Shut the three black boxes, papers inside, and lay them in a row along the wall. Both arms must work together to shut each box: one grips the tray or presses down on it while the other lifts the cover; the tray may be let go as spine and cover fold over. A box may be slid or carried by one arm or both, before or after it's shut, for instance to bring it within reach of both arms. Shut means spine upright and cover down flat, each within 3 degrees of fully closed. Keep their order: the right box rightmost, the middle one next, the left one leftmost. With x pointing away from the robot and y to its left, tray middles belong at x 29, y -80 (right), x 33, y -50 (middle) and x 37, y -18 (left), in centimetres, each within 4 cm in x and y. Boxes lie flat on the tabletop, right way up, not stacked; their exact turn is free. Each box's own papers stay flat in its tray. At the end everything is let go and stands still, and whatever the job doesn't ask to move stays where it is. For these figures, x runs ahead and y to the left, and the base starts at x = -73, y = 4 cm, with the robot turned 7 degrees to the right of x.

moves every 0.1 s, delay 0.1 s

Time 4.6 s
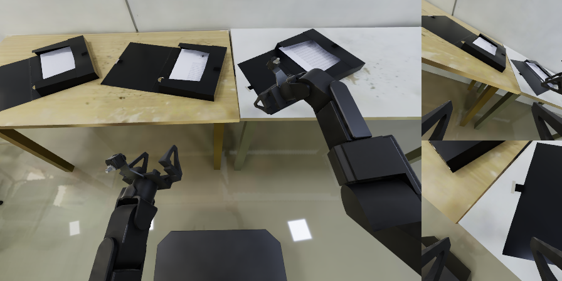C560 R546623364460579547576500565100e591592269 L466611308515518597588452496099e447601184

B517488496
B517488496
B517488496
B517487496
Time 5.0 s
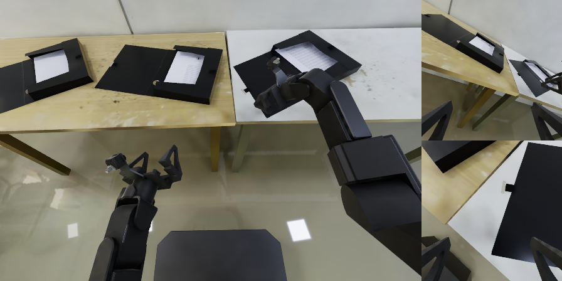C560 R546623366460579547576500564100e590593270 L465611309515518597588452495099e446602186

B518487495
B518487495
B518487496
B518488496
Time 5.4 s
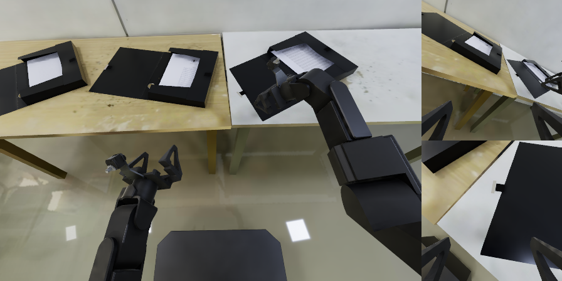C560 R544623365460579547576500565100e588593269 L463611308515518597588452496099e444601185

B517488496
B517488496
B517488496
B517487496
